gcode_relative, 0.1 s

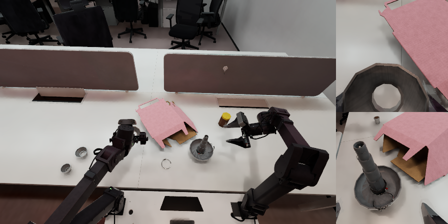R 292 -221 194, 8 88 -47, 98 -16 -12, 87. L 284 251 171, 77 1 -64, 3 -100 2, 82. Camera -100 75 817, 64 0 -77, 2 -100 2

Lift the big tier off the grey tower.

T1 G91 G1 X-0.1 Y1.3 Z-8.7 A1.1 B-4.5 C3.1 S88.2
T2 G91 G1 X-5.4 Y11.0 Z-5.1 A0.0 B1.1 C2.0 S72.3
